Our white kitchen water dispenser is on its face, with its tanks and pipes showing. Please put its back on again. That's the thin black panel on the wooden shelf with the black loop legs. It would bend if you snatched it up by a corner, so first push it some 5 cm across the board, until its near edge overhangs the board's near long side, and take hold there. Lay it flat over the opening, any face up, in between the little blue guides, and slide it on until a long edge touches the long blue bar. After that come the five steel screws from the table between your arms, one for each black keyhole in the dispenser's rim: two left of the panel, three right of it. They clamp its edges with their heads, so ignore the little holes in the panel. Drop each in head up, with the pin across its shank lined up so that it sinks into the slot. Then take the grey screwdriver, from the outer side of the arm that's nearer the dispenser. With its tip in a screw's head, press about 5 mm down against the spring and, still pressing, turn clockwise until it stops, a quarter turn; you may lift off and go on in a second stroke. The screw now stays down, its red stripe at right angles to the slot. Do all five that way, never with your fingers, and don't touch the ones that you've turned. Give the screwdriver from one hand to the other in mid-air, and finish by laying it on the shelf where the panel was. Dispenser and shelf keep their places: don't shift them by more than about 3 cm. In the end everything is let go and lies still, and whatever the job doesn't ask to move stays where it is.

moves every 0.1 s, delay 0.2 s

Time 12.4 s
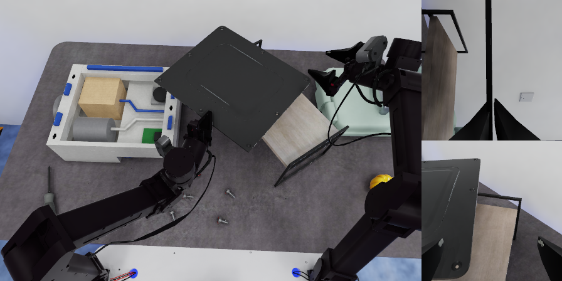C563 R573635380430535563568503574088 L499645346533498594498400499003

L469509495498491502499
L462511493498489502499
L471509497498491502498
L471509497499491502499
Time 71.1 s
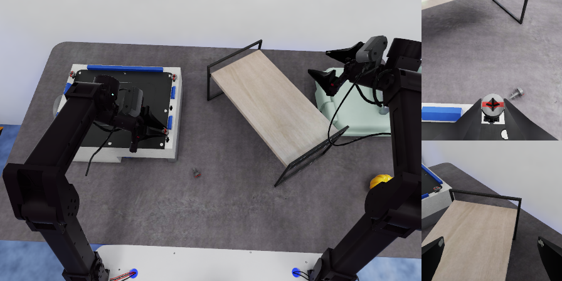C563 R573635380430535563568503573088 L471669344581558498500498400020

L500508501
L500509500
L500510500
L500509501
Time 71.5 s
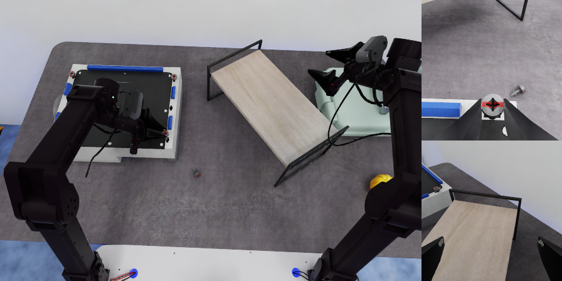C563 R573635380430535563568503573088 L471672344581558499500498400020

L501508501
L500509501
L500507500
L499506500
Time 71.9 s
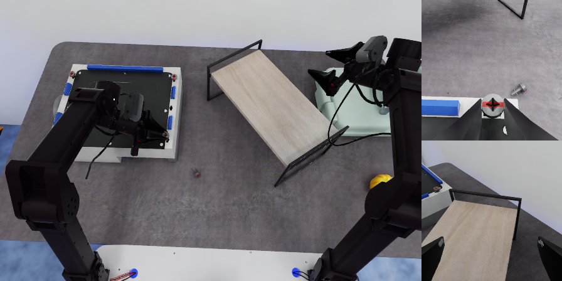C563 R573635380430535563568503573088 L471673345582557499499499400020

L499504500
L499504500
L499504500
L499504501
L499503500
L499503500
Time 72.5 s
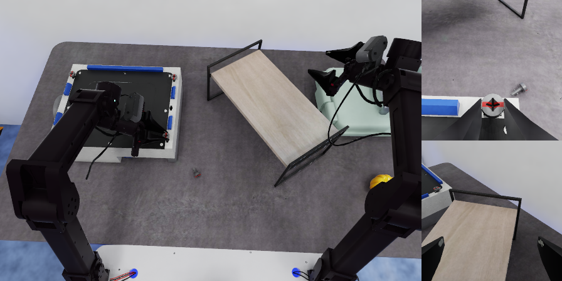C563 R573635380430535563568503573088 L471674345582557499499498400020

hold
hold
L499501500500500501514
L499501500500500501512
L500501500500500500510
